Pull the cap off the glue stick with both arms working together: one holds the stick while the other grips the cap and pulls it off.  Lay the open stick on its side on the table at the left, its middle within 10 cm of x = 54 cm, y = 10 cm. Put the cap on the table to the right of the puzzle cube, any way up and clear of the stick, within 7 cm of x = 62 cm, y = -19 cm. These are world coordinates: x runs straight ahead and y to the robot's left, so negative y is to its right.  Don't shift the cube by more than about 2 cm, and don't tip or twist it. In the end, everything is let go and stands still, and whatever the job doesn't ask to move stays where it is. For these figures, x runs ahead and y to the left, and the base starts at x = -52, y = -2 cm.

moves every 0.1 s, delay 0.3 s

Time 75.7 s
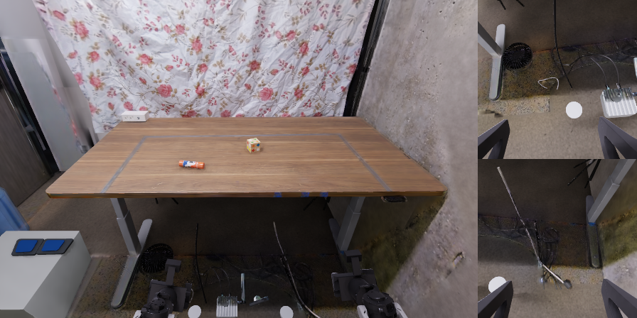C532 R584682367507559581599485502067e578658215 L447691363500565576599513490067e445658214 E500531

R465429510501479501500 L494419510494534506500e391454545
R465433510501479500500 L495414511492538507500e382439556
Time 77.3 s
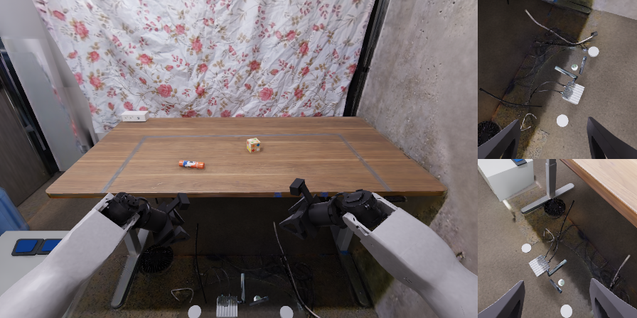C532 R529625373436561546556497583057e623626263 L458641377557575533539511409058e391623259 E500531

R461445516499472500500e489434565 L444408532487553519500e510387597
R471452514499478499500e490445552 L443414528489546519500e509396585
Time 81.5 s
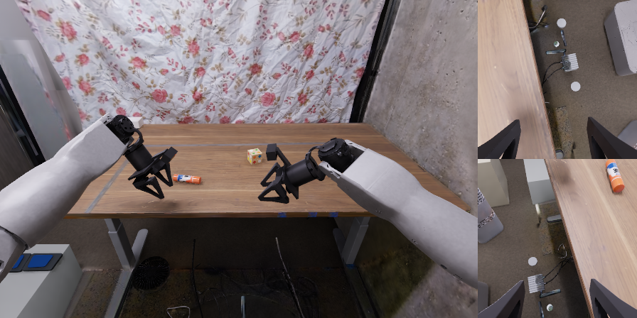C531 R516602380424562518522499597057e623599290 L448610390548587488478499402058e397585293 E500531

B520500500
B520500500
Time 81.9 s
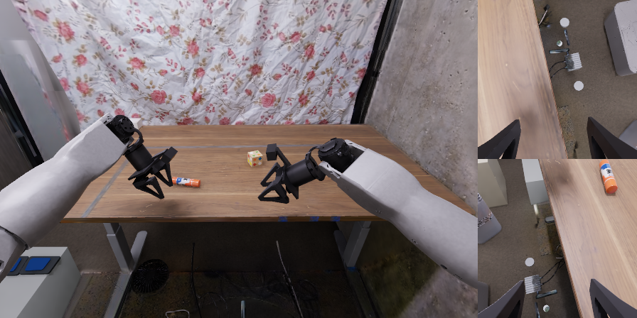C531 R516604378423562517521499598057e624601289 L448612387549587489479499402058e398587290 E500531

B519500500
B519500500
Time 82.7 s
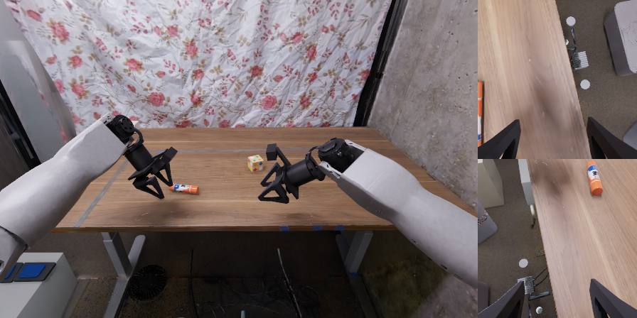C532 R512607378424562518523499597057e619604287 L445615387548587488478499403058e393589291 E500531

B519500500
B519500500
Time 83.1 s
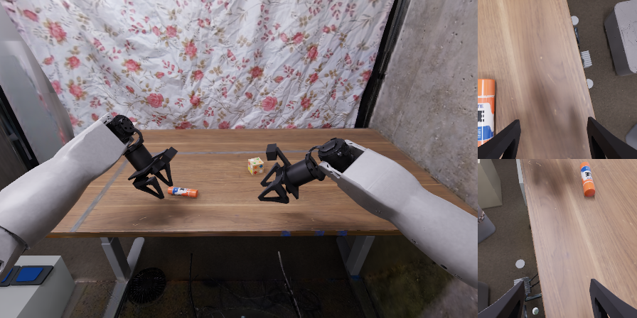C531 R510604380424562519523499597057e617601289 L442612390548587488477499403058e390587294 E500531

B520500500
B519500500
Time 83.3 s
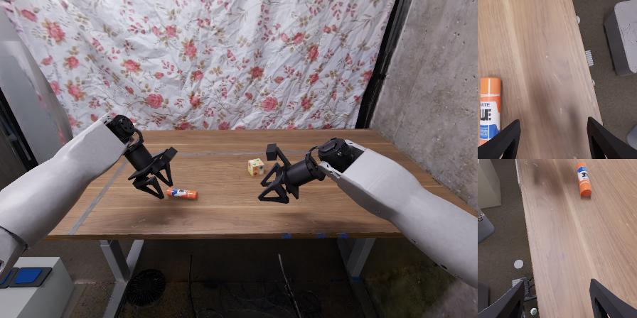C532 R515605378424562518522499598057e623602288 L447613387549587488479499402058e397588290 E500531

B519500500
B519500500
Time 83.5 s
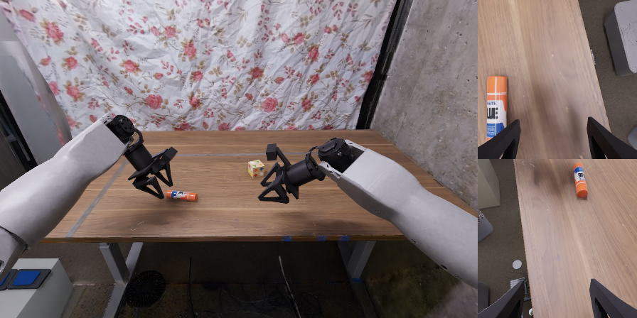C531 R515602380423562517521499598057e623599291 L447610389549587489479499402058e397585292 E500531

B519500500
B520500500
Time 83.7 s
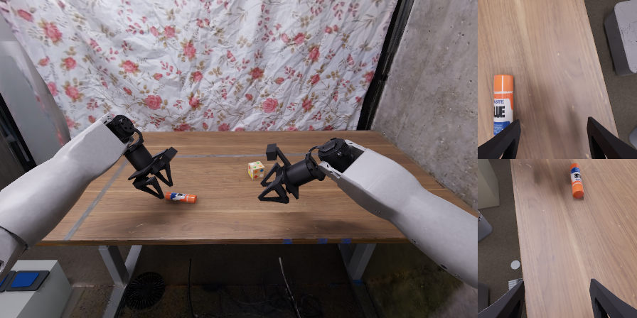C531 R516603379423562517521499598057e624600290 L448611388549587489479499402058e398586290 E500531

B520500500
B520500500
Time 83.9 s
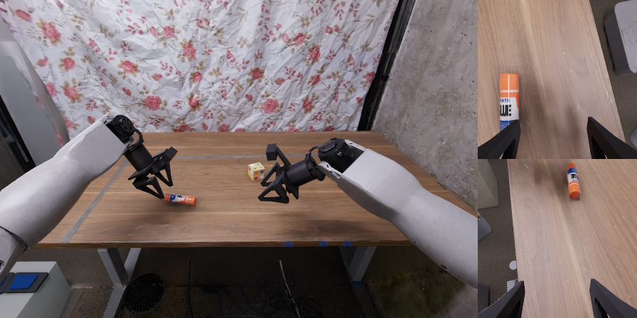C532 R514606378424562518522499598057e622603288 L446614387549587488478499402058e395589291 E500531

B520500500
B519500500
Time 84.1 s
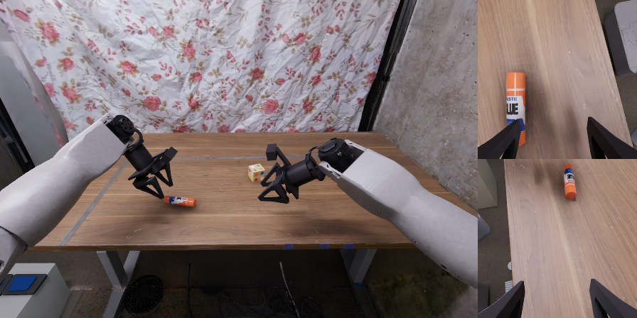C531 R514603381423562517520499598057e623600293 L446611389549587489480499402058e397586291 E500531

B519500500
B519500500
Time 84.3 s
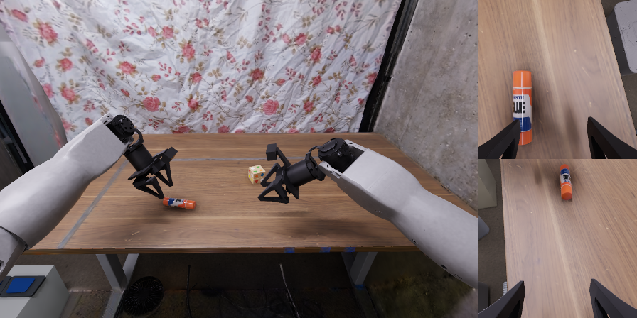C532 R513607379423562517521499598057e622604290 L445615388549587489479499402058e396590290 E500531

B519500500
B519500500
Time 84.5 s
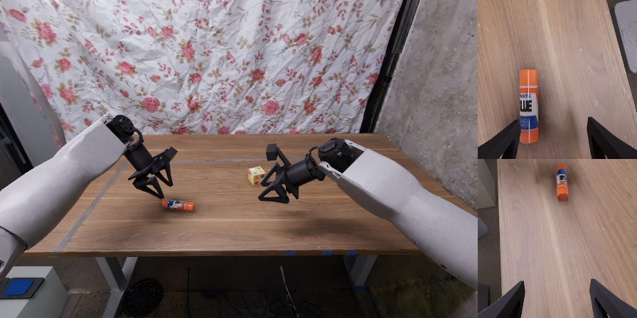C532 R515606378423562516520499598057e624602290 L447613386549587489480499402058e398588288 E500531

B515500500
B510500500
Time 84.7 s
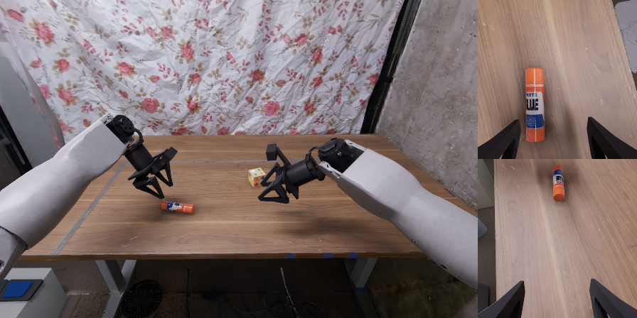C532 R516604378424562518523499597057e623600287 L448611387548587488478499403058e397586291 E500531

B505500500
hold
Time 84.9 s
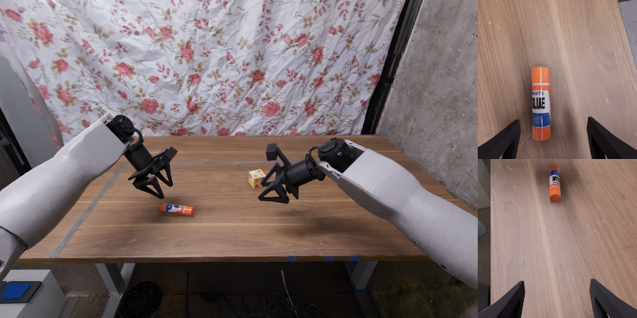C531 R518605377423562516519499598057e629601290 L450612384549587490481499402058e403587286 E500531

hold
hold
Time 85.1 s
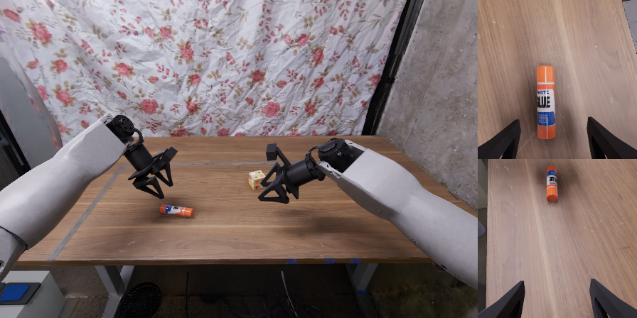C531 R518605377423562516519499598057e629601290 L450612384549587490481499402058e403587286 E500531

L499513503500500497500
L498526506500499495500
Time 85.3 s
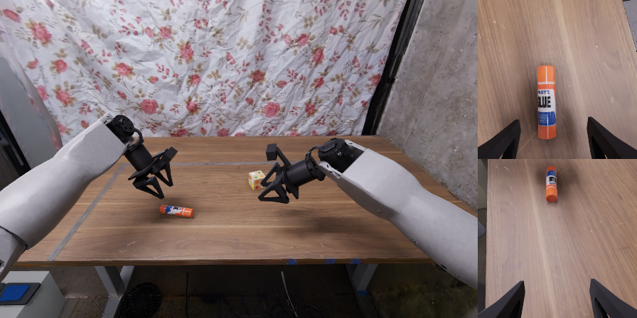C531 R518605377423562516519499598057e629601290 L450612384549587490481499402058e403587286 E500531

L498537506498498494500
L498537502497498495500e499504497
L501530502498499496500e497499498
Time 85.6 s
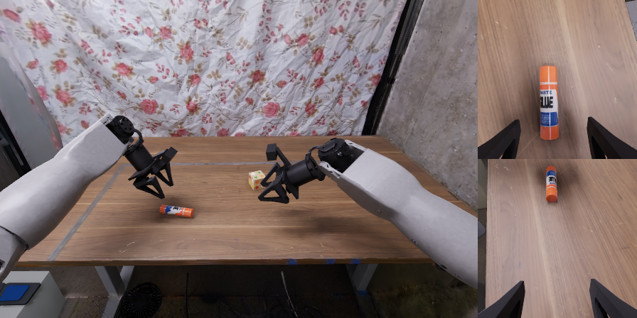C531 R518605377423562516519499598057e629601290 L450614385551586491482501402058e403588285 E500531

L497514501
L496502504
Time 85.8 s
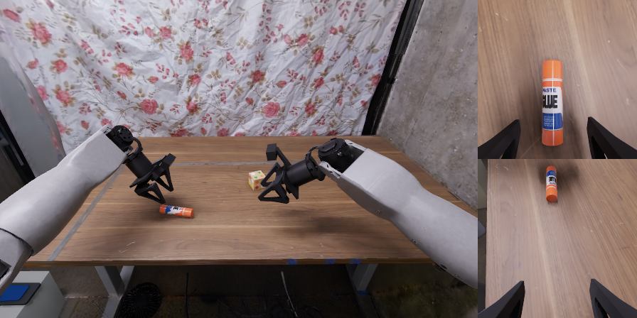C531 R518605377423562516519499598057e629601290 L450622386555583491483500401058e404590285 E500531

L497505503
L498511501e496495499
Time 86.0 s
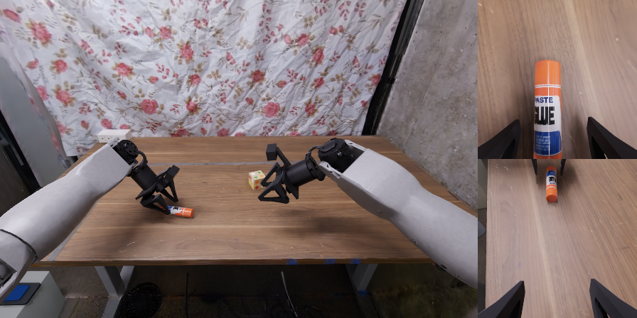C531 R518605377423562516519499598057e629601290 L452629385556582488483497401058e404591285 E500531

L499511501e495493499
L497508500
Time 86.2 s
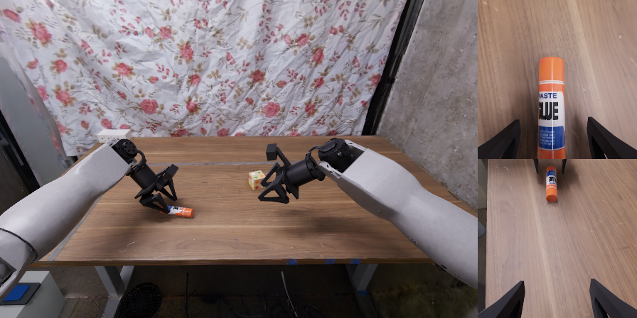C531 R518605377423562516519499598057e629601290 L451629386557582490483499401058e404591285 E500531

L496502503
L497503503
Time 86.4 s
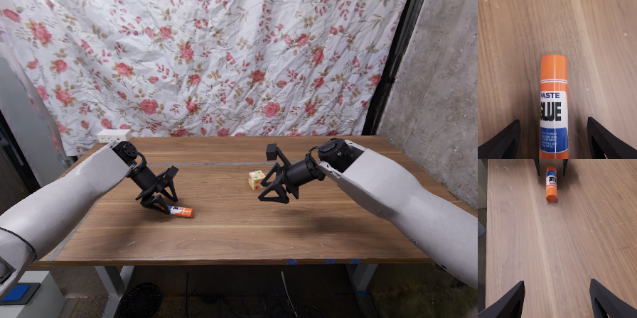C531 R518605377423562516519499598057e629601290 L452632386557581489483498401058e404590285 E500531

L498506501
L499506500e496494500
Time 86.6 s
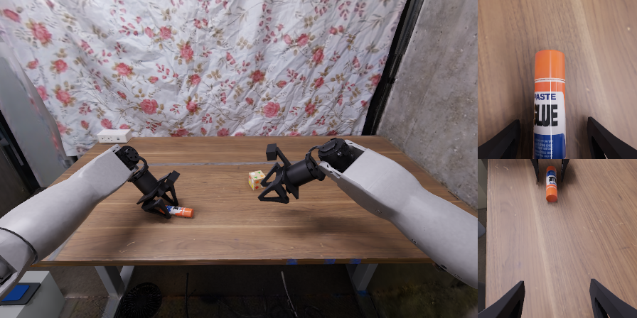C531 R518605377423562516519499598057e629601290 L451634386557582489483498401058e403590285 E500531

L499503500e496493500
L497500500
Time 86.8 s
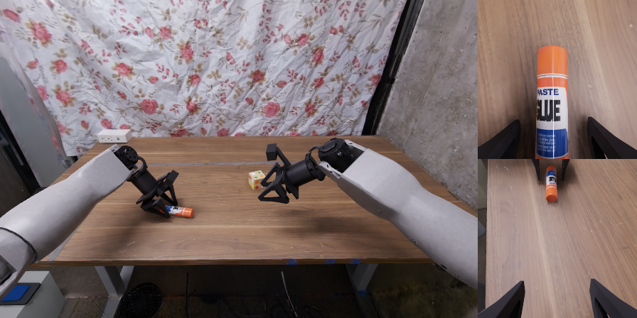C531 R518605377423562516519499598057e629601290 L451634386557582490484499401058e403590285 E500531

L498498501
L498500500
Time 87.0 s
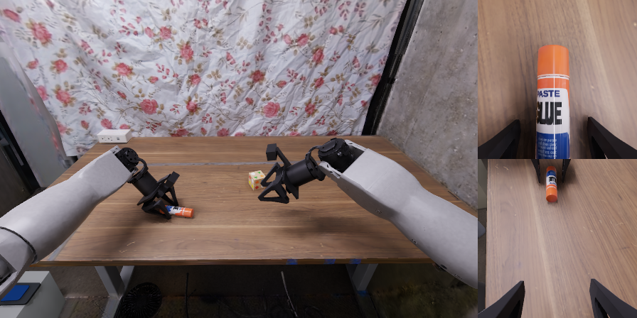C531 R518605377423562516519499598057e629601290 L451636386557581490484499401058e403589285 E500531

hold
L499500500501500500460
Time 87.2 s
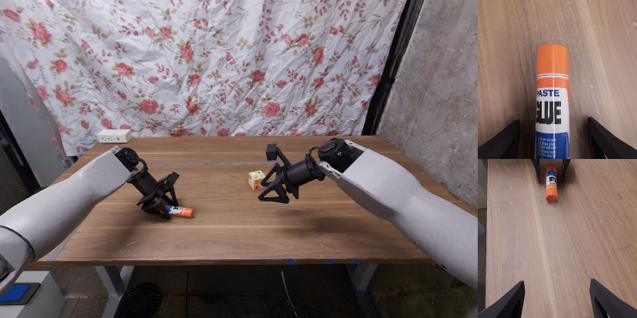C531 R518605377423562516519499598057e629601290 L451636386557581490484499401058e403588285 E500531

L499500500501500500460
L499500500500500500460
L499499500500500500475
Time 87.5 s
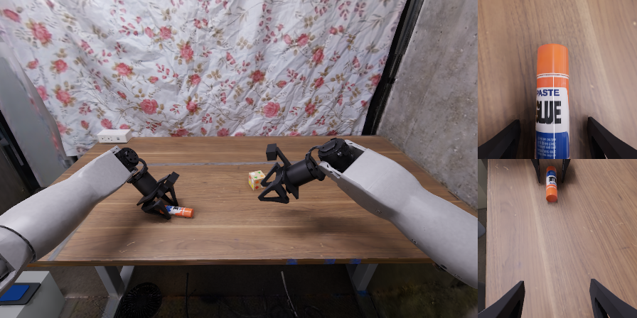C531 R518605377423562516519499598057e629601290 L451636386557581490484499401051e403588285 E500531

L500500500500500500475
L500500500500500500475
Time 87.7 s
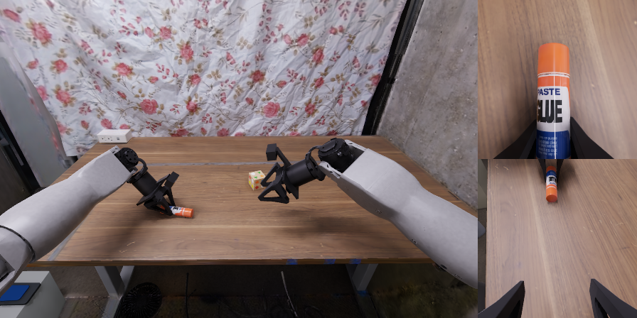C531 R518605377423562516519499598057e629601290 L451636387557582490484499401026e403588285 E500531

L502489500
L505478500
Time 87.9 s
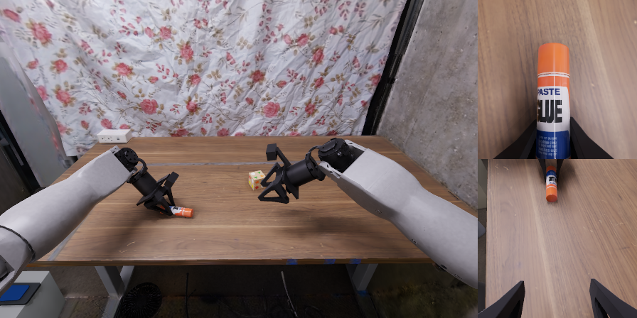C531 R518605377423562516519499598057e629601290 L451636387557582490484499401026e403588285 E500531

R482505507499499500500 L519467499
R463510515499498500500 L533459500
R457513514 L547464499
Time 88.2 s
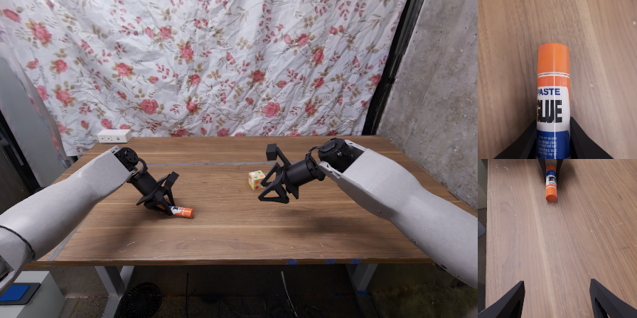C531 R518605377423562516519499598057e629601290 L451635386557582490484499401026e402588285 E500531

R460508509501497501500e472497517 L556474497e509488512
R474505506e484495511 L553485497e510491512
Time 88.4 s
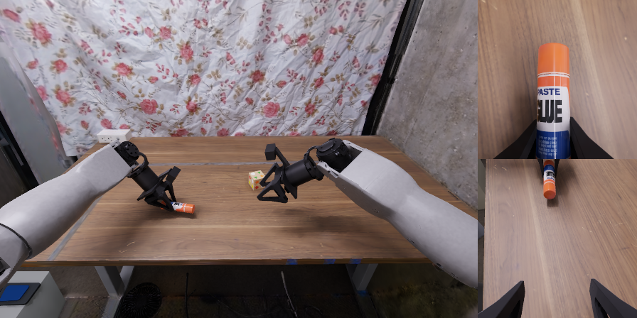C531 R516607379423562515519500598057e626602291 L454628386556582490485499401026e402586285 E500531

R488503508 L544489497
R495501506 L531491499
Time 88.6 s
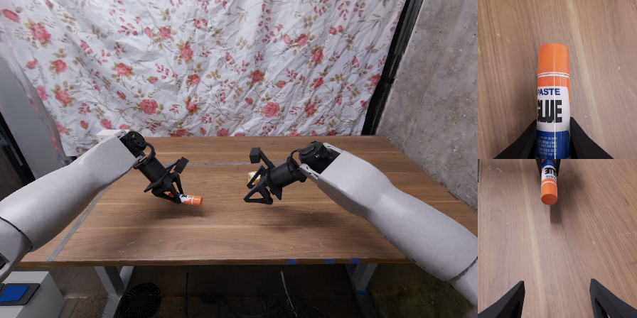C531 R506610380423562513517501599057e619603295 L462622386557582491485499401026e403584287 E500531

R495501503 L523495499
R497501501 L511498499
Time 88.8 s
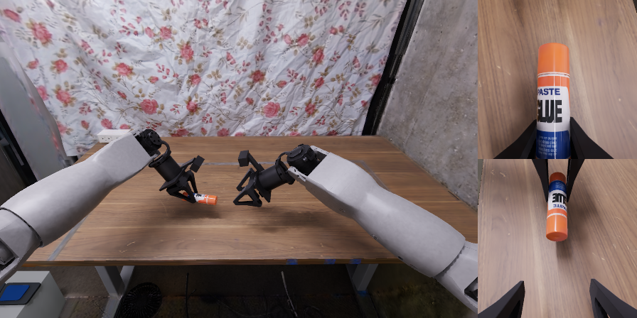C531 R501612381422562512515501599057e616602297 L473620385556582490484499401026e405583289 E500531

R498499500 L504499500
hold
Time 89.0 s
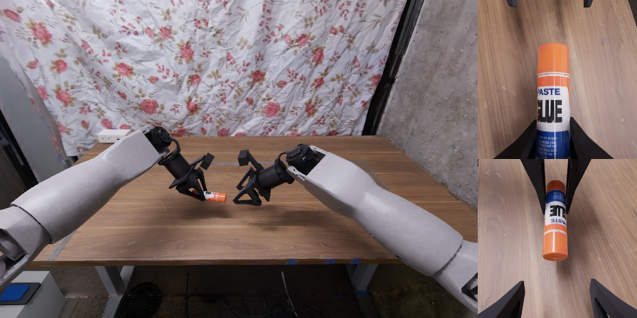C531 R501613382423562512516501599057e615602297 L479618385557582490483499401026e407583291 E500531

hold
hold
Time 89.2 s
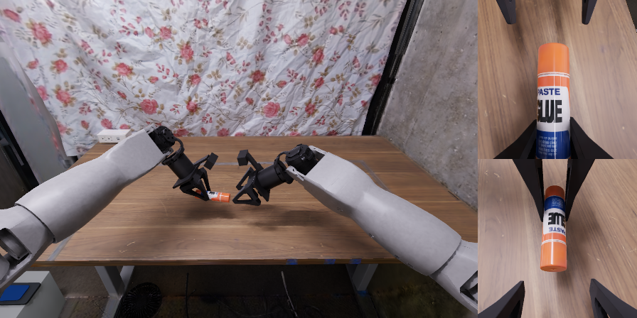C531 R501613382422562513516501599057e615602297 L481618385557582490483499401026e407583291 E500531

R493503501
R488505502
R485505501
R489504499
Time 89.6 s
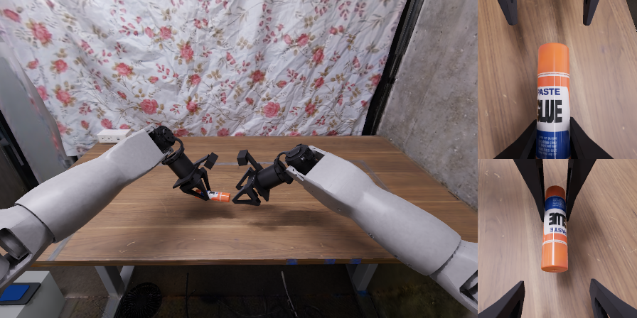C531 R500613383422562513517500599057e614602297 L481618385557582490483499401026e407583291 E500531

R492504500
R494504501e498496504
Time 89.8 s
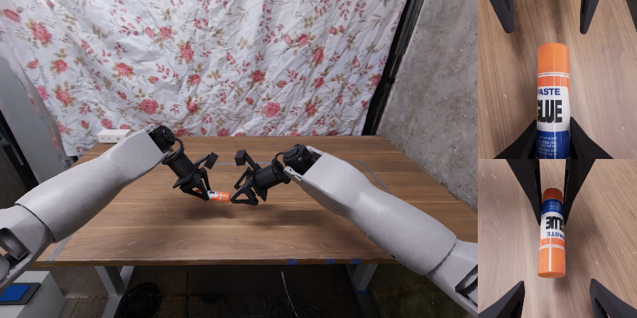C531 R498613383422562513517500599057e613603298 L481618385557582490483499401026e407583291 E500531

R494505501e498495504
R494503500
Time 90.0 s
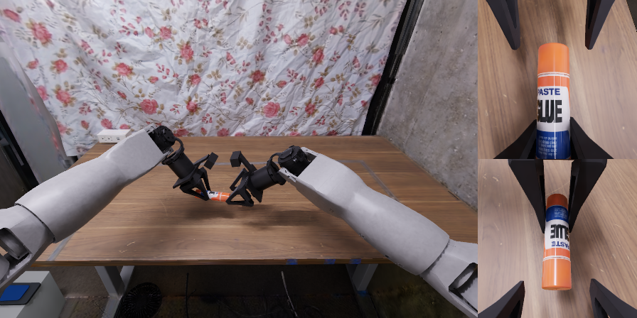C531 R496614383422561513516500599057e611603298 L481618385557582490483499401026e407583291 E500531

R494501502
R493501502
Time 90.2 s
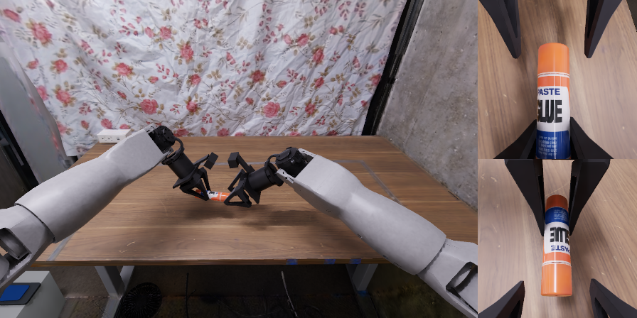C531 R494616382422562513516500599057e610603299 L481618385557582490483499401026e407583291 E500531

R494500501
R497499500
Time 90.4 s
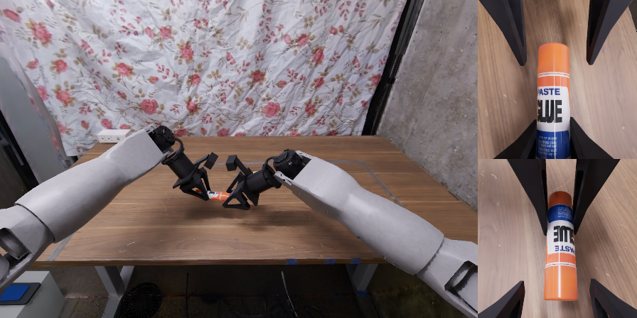C531 R494617382423562513516500599057e610602299 L481618385557582490483499401026e407583291 E500531

hold
hold
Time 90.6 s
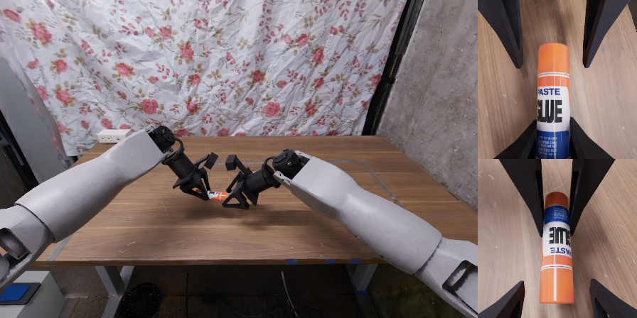C531 R493617383423562513516500599057e609602299 L481618385557582490483499401026e407583291 E500531

hold
R500499500500499500460
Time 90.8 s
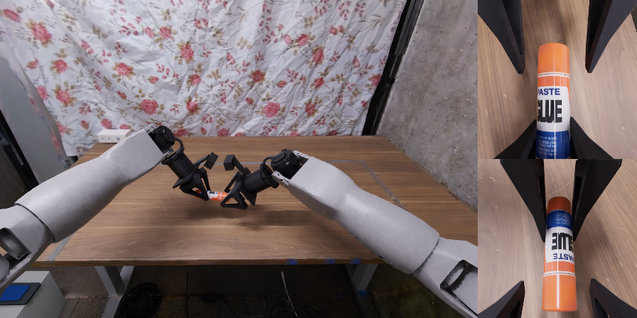C531 R492617383422562513516500599057e609603299 L481618385557582490483499401026e407583291 E500531

R500499500500499500460
R500498501500500500460
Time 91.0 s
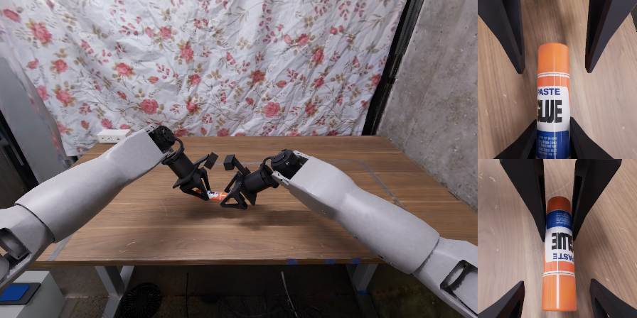C531 R492617383422562513516500599057e609603299 L481618385557582490483499401026e407583291 E500531

R500500500500500500474
R500501499499500500474
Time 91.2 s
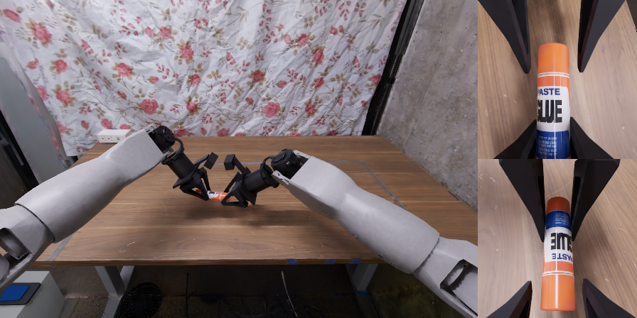C531 R492616383422562513516500599035e609602300 L481618385557582490484499401026e407583291 E500531

R500500499499500500474
R506500499
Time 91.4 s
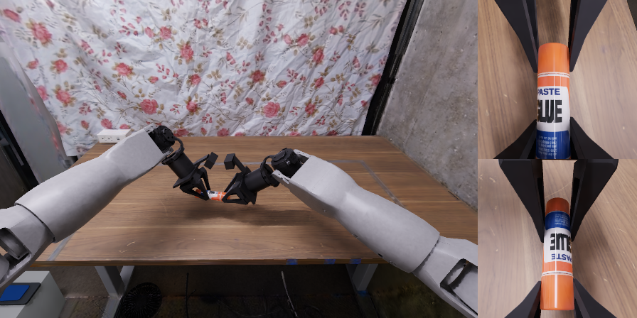C531 R492616383422562513516500599026e609602300 L481618385557582490484499401026e407583291 E500531

R512501498
R520501495
R527502495
R532502495 L496501502
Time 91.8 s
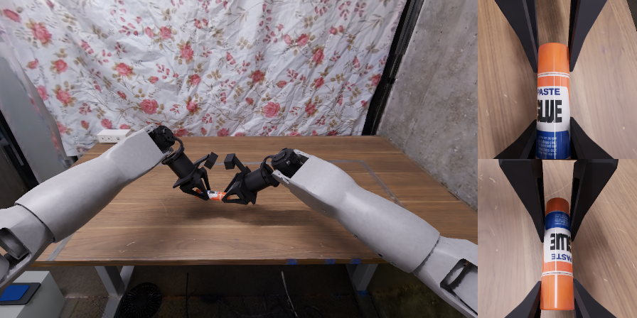C531 R492616383422562513516500599026e609602300 L481617385557581490483499401026e407583291 E500531

R534503495 L490503503
R535505495 L485504505
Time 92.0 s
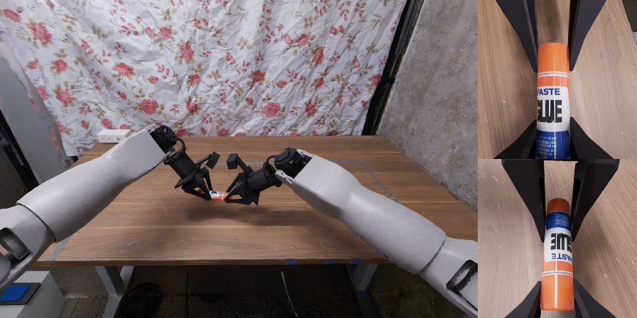C531 R495615382422562513515499599026e612602299 L483617384558581489483499402026e408583292 E500531

R534506497 L479505506501497503490
R526503499 L486502504
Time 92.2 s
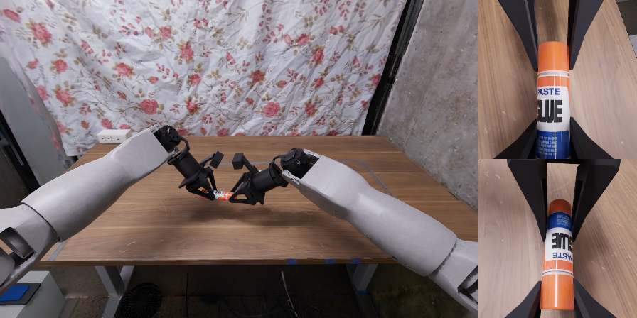C531 R498614381421561513515498599026e615601297 L487616383559580488481499402026e409583292 E500531

R510501497e511495497 L503499499
R502500494e508495498 L512499497
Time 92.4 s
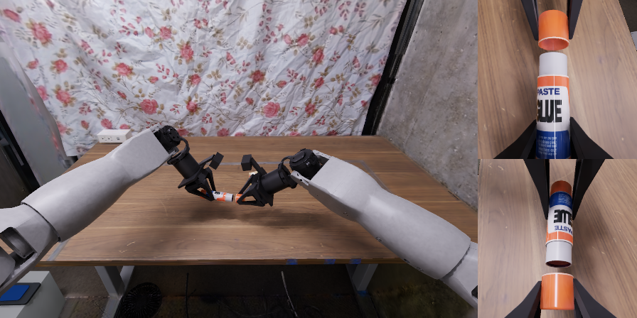C531 R506615381423562512515500599026e620601295 L482618385557582489483499402026e408583292 E500531

R505501496 L511499497
R509499499 L503499499
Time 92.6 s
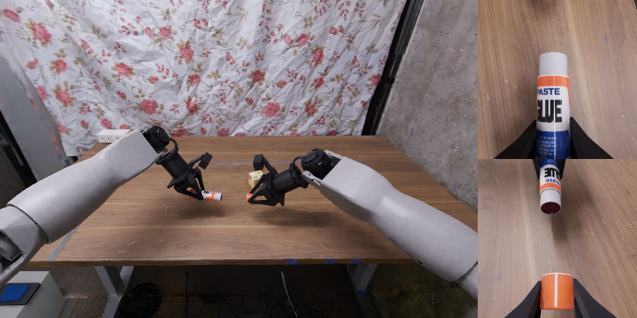C531 R511616382423562513517500599026e623601294 L476618386556582492486499401026e406582290 E500531

R510497500 L498500501
R510498499 L497500501
